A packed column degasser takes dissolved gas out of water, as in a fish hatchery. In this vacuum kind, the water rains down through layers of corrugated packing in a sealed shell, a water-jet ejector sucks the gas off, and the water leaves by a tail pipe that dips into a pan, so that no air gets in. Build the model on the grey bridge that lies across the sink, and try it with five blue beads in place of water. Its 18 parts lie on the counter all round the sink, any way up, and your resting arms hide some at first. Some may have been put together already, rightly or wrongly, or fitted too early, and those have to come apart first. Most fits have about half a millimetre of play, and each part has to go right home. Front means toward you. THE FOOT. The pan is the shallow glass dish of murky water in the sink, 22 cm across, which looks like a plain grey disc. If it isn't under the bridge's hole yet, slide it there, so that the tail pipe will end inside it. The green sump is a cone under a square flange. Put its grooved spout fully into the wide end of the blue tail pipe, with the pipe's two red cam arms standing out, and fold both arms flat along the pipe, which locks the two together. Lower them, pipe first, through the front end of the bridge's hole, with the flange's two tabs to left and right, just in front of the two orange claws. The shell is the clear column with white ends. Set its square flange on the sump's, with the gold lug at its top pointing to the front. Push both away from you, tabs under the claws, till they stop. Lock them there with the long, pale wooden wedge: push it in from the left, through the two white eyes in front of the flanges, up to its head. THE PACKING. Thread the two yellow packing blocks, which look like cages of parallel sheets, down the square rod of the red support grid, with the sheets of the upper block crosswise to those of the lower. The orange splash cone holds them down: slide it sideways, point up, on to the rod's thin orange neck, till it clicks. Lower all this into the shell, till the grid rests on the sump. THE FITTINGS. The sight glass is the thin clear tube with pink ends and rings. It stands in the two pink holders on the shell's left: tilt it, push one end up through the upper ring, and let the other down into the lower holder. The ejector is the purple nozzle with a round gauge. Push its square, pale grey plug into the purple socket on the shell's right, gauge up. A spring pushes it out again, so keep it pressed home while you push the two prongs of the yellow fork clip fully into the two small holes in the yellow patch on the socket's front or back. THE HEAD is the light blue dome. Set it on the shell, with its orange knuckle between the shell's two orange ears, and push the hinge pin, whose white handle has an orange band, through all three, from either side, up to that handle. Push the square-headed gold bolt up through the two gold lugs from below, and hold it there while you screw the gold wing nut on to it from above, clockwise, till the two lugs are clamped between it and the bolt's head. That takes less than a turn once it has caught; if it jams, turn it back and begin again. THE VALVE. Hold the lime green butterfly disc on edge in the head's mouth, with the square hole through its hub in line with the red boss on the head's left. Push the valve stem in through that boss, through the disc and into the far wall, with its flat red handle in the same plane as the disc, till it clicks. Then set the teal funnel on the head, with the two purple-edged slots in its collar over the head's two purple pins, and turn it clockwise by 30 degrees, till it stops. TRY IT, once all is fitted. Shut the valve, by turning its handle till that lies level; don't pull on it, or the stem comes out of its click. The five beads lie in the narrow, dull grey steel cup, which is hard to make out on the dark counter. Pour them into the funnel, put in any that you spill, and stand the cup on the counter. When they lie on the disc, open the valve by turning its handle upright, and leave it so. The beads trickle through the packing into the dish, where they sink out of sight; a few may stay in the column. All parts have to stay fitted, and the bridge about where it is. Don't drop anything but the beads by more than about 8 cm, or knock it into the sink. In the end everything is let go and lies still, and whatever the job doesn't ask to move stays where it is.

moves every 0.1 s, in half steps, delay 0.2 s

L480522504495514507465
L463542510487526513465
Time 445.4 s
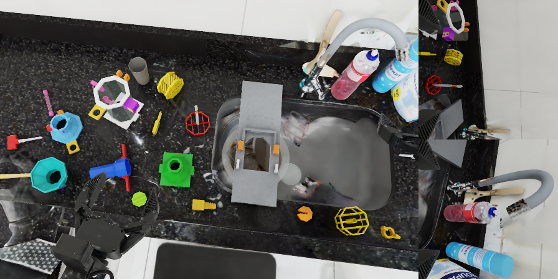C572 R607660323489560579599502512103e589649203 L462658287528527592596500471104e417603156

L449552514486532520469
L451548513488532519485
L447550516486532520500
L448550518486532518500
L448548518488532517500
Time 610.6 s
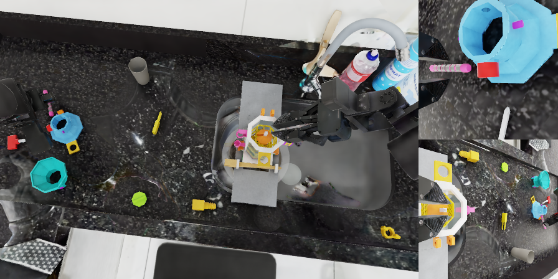C572 R541675316430571509513500599015e619622231 L376716354481587546408500462026e397613258

L504500502
hold
hold
hold
hold
L500500500500500500474
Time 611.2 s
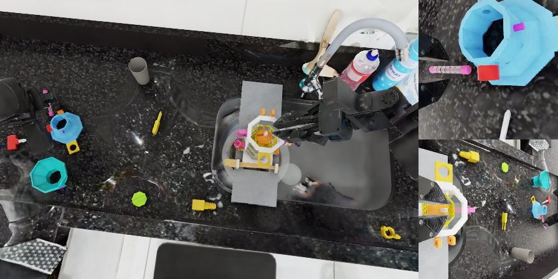C572 R541674316430571509513501599015e619622231 L377716355481587546408500462026e398613258

L500500500500500500474
L500500500500500500482
L500500500500500500490
L500500500500500500490
L500500500500500500490
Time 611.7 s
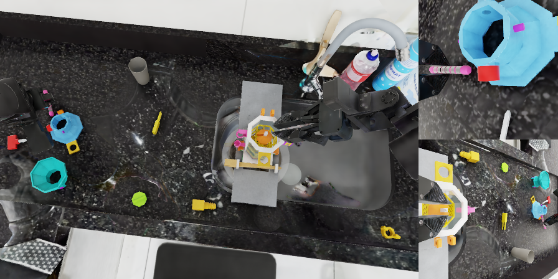C572 R541674316430571509513501599015e620621230 L377716355481587546408500462011e397613258

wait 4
R527502487496506498540 L502482500
R553506472494512499540 L502464500
R568512462494516497535 L498452500
R543512471494510497517 L492468499
R541510471494510497507 L508472499495494492490
R551508466494512499500 L526468497488488485490
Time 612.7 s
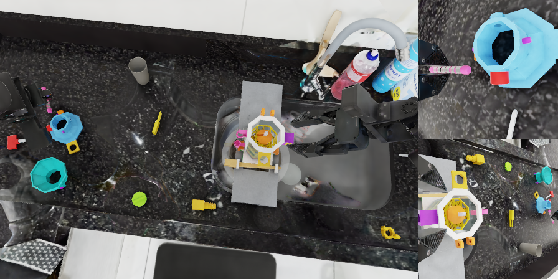C572 R550675311432572512521504598056e625618224 L378710355482587546407500462011e395610257

R568514460494516497500 L533452511490486483490
R543512473496510498500 L523466512495490488490
R543512471494508499500 L527474507495490488490
R553510468492512499500 L542478498490488485490
R569514464491516495500 L552472500490486483490
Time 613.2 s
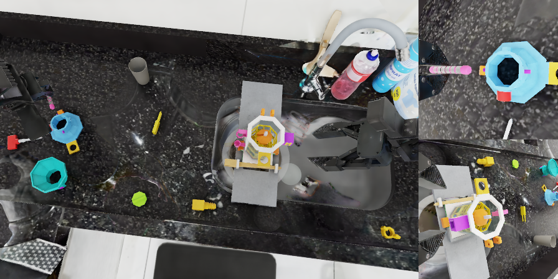C572 R562676304434573515530508595060e631611215 L384703354487592536411505454011e396608260

R542512475496510496500 L533480505495492490490
R544512475494510497500 L536486500495492488490
R553512470492514499500 L551490490490488485490
R571516466491518495500e517450468 L565488491490486483490
R548516475494512497500e508470479 L544494493493492489490
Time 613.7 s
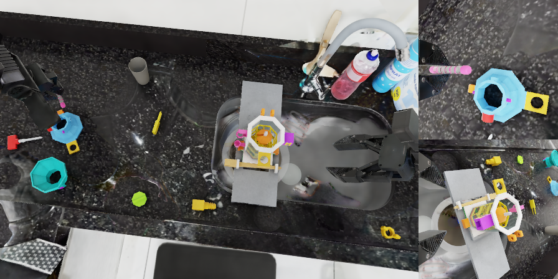C572 R575677298437575518541512590060e635602208 L394699352494596528417511445011e398608263

R546518475492512499500 L545498489493492489490
R558518474492516497500 L557496484490488485490
R575520470489518493500 L573496484488488483490
R548516475492510497500 L545502489491492489490
R550520477492512497500 L549502491493492489490
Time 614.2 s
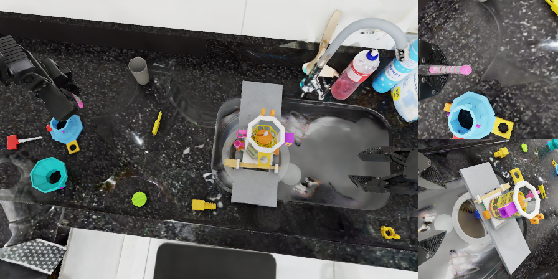C572 R587680294440577522552516584060e638591204 L406697350503598520423515438011e400610263

R558520478492518497500 L559500484491488487490
R577526470487520493500 L574500480490488483490
R550520475491512495500 L547504485493492489490
R550518479491514495500 L545504485493492489490
R558520480490518497500 L559500484489488487490
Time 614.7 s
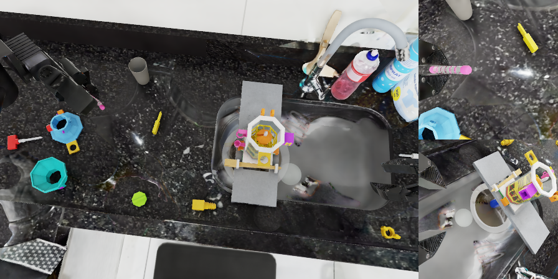C572 R602683288446581524564521574060e639576207 L422697346513598512432518429011e402615262

R574522478489522495500 L574502480488488483490
R547514487494514497500 L549502487493494489490
R551514485494514497500 L545502485493494491490
R561516483492518497500 L559500484491488487490
R574520478489522495500 L576502480488488483490e519532490
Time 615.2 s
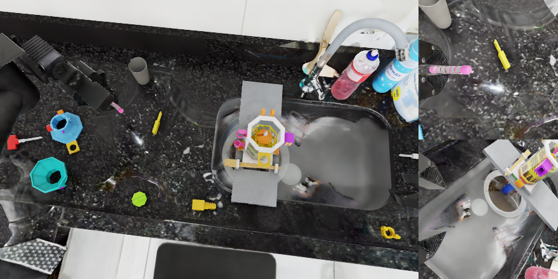C572 R615687284452584526575524562060e639571208 L435697343522597506440518422011e404619261

R547512487494514497500 L549504485491494489490e515524492
R549514485494514497500 L551502485493492487490
R561516483492518497500 L559500484490488485490
R574522478487522495500 L572500478488488483490
R545516487492514497500 L549502485491492491490
